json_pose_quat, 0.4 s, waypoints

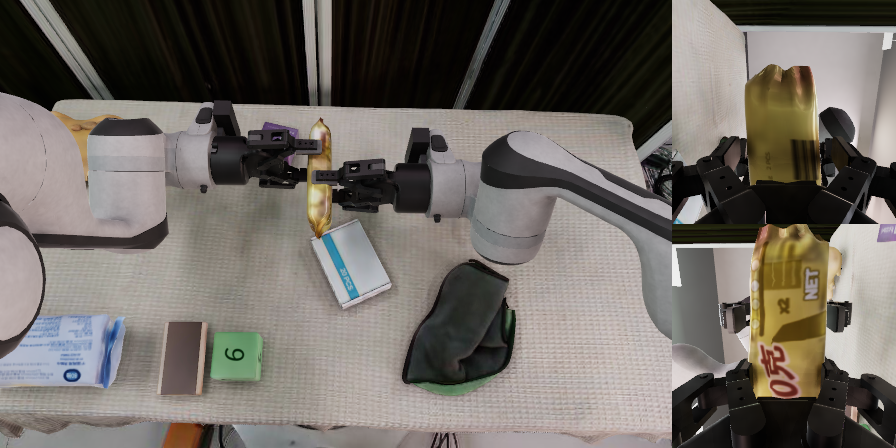R 524 40 167, -8 100 -1, -1 -1 -100, 51. L 566 53 168, 8 -100 0, 0 0 100, 81. Camera 204 0 843, 36 2 -93, 9 -100 1
{"right": {"position": [0.524, 0.040, 0.167], "rotation": [0.702, -0.711, -0.022, 0.031], "gripper": 0.051}, "left": {"position": [0.566, 0.053, 0.168], "rotation": [0.708, 0.705, 0.030, 0.027], "gripper": 0.081}}

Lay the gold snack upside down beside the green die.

{"right": {"position": [0.525, 0.039, 0.167], "rotation": [0.697, -0.716, -0.025, 0.029], "gripper": 0.011}, "left": {"position": [0.566, 0.053, 0.166], "rotation": [0.708, 0.705, 0.031, 0.030], "gripper": 0.022}}
